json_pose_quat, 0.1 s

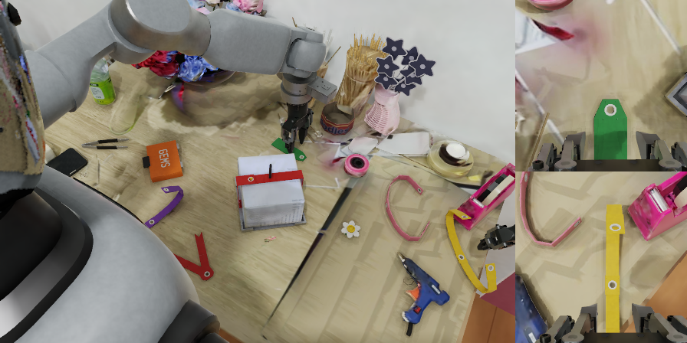R 529 -438 114, 18 15 -97, 64 -77 0, 31. L 621 42 30, -1 -7 -100, -99 13 0, 48. Camera -14 -225 848, 50 31 -81, 52 -85 0
{"right": {"position": [0.529, -0.438, 0.114], "rotation": [0.042, -0.934, -0.337, -0.112], "gripper": 0.031}, "left": {"position": [0.621, 0.042, 0.030], "rotation": [0.025, 0.658, -0.752, 0.022], "gripper": 0.048}}

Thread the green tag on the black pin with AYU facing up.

{"right": {"gripper": 0.033}, "left": {"position": [0.620, 0.040, 0.025], "rotation": [0.029, 0.660, -0.751, 0.024]}}
